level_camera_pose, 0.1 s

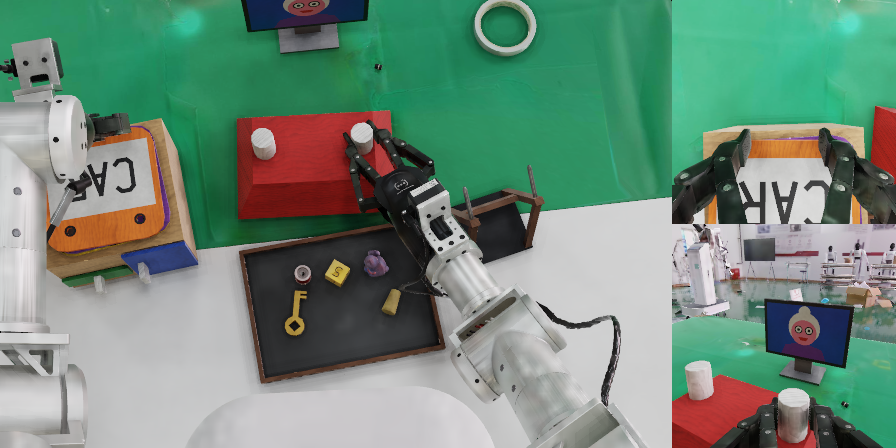R 35 1221 445, -46 35 82, 87 1 49, 30. L -321 1148 429, -6 93 37, 98 -1 19, 65. Camera 1314, 0 97 26, 100 0 0
R509805361454535582587501549030 L420787357494593537598499519065

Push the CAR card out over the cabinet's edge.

R509808361454536581587500549048 L420787357494593537598499519066
